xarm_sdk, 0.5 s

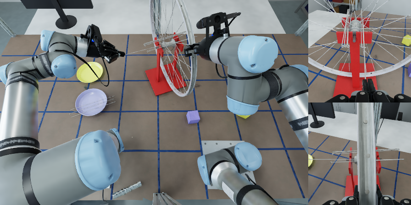R 358 -116 491, 72 26 -64, 35 -94 0, 24. L 443 181 364, 30 -78 -55, -93 -36 -1, 4. Camera -114 24 942, 46 0 -89, 0 -100 0
right.set_servo_cartesian([357.9, -115.6, 491.2, 179.7, -50.0, 20.5])
right.set_gripper_position(236)
left.set_servo_cartesian([443.4, 181.1, 363.8, -179.2, -56.7, -69.7])
left.set_gripper_position(39)

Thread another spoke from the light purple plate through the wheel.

right.set_servo_cartesian([357.7, -115.5, 491.0, 179.8, -50.0, 20.6])
right.set_gripper_position(2)
left.set_servo_cartesian([457.5, 142.2, 361.9, -179.6, -57.0, -69.4])
left.set_gripper_position(0)
